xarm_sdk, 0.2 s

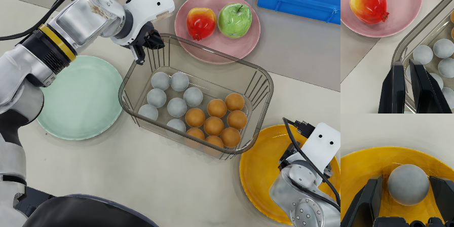R 331 -240 22, 66 -28 -70, -31 -95 9, 51. L 414 97 122, 39 -46 -80, -75 -66 1, 7. Camera 68 -43 695, 35 12 -93, 33 -94 0
right.set_servo_cartesian([331.0, -240.4, 21.9, 172.8, -45.5, -13.1])
right.set_gripper_position(535)
left.set_servo_cartesian([414.0, 97.0, 121.6, 179.3, -36.6, -48.5])
left.set_gripper_position(69)

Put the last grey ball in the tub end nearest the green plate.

right.set_servo_cartesian([331.6, -239.4, 21.9, 172.9, -45.5, -13.1])
right.set_gripper_position(512)
left.set_servo_cartesian([413.9, 96.8, 121.8, 179.2, -36.5, -48.5])
left.set_gripper_position(0)
